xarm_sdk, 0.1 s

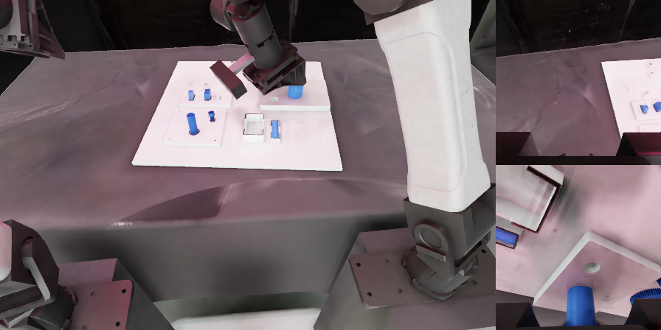R 406 -154 65, 17 -37 -91, 92 39 1, 29. L 356 283 175, 78 -21 -59, -25 -97 1, 26. Camera -137 -2 393, 68 -5 -73, -10 -99 -3
right.set_servo_cartesian([405.6, -153.8, 65.4, 179.3, 24.2, 112.8])
right.set_gripper_position(334)
left.set_servo_cartesian([356.5, 283.1, 174.7, 179.1, -53.8, -13.8])
left.set_gripper_position(301)

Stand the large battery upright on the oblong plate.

right.set_servo_cartesian([408.5, -156.4, 58.4, 179.8, 25.5, 113.0])
right.set_gripper_position(0)
left.set_servo_cartesian([356.6, 282.9, 174.5, 179.1, -53.8, -13.9])
left.set_gripper_position(303)
